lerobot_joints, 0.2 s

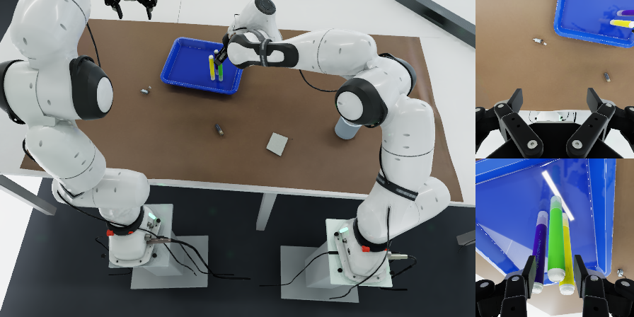R joints 25 33 18 -88 5 148 149, 594 143 142, 20 44 -88, -91 41 -1, 42. L joints -4 -2 -2 -89 -1 82 -4, 519 389 374, -13 -2 -99, 3 -100 1, 88. Camera -293 27 1073, 44 2 -90, 6 -100 1
{"right_j1.pos": 25.2, "right_j2.pos": 33.4, "right_j3.pos": 17.8, "right_j4.pos": -88.3, "right_j5.pos": 5.3, "right_j6.pos": 148.0, "right_j7.pos": 149.0, "right_grip.pos": 48, "left_j1.pos": -4.0, "left_j2.pos": -1.6, "left_j3.pos": -1.9, "left_j4.pos": -89.4, "left_j5.pos": -1.0, "left_j6.pos": 82.3, "left_j7.pos": -4.3, "left_grip.pos": 100}

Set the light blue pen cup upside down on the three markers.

{"right_j1.pos": 24.3, "right_j2.pos": 28.8, "right_j3.pos": 18.2, "right_j4.pos": -88.7, "right_j5.pos": 5.9, "right_j6.pos": 143.3, "right_j7.pos": 148.5, "right_grip.pos": 47, "left_j1.pos": -4.0, "left_j2.pos": -1.6, "left_j3.pos": -1.9, "left_j4.pos": -89.4, "left_j5.pos": -1.0, "left_j6.pos": 82.3, "left_j7.pos": -4.3, "left_grip.pos": 100}
